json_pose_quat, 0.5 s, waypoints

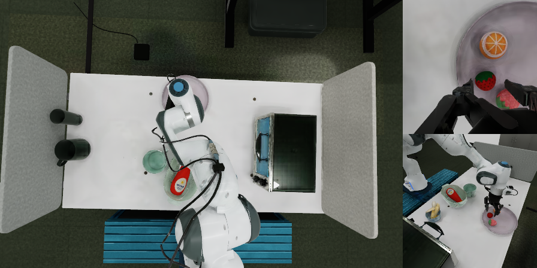R 678 83 48, 0 -1 -100, 98 -20 0, 61. Camera 506 33 1065, 4 -3 -100, 2 -100 3
{"arm": {"position": [0.678, 0.083, 0.048], "rotation": [0.003, 0.773, 0.634, -0.005], "gripper": 0.061}}

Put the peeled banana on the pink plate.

{"arm": {"position": [0.561, 0.028, 0.126], "rotation": [-0.028, 0.906, 0.421, -0.035], "gripper": 0.067}}
